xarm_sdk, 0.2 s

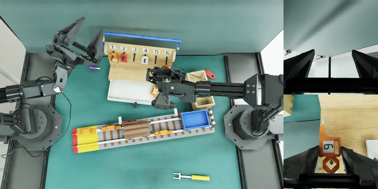R 208 -92 170, 63 -9 -77, 15 99 0, 36. L 214 164 469, 76 -52 39, 1 61 79, 66. Camera -198 26 1035, 33 -2 -94, -1 -100 1
right.set_servo_cartesian([207.7, -91.9, 170.4, 179.8, 39.8, 171.3])
right.set_gripper_position(444)
left.set_servo_cartesian([214.4, 163.9, 468.8, 63.5, 28.3, 42.6])
left.set_gripper_position(804)

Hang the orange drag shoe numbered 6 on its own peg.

right.set_servo_cartesian([210.7, -91.4, 169.8, 180.0, 39.3, 171.5])
right.set_gripper_position(1)
left.set_servo_cartesian([214.4, 164.2, 468.9, 63.5, 28.3, 42.6])
left.set_gripper_position(822)
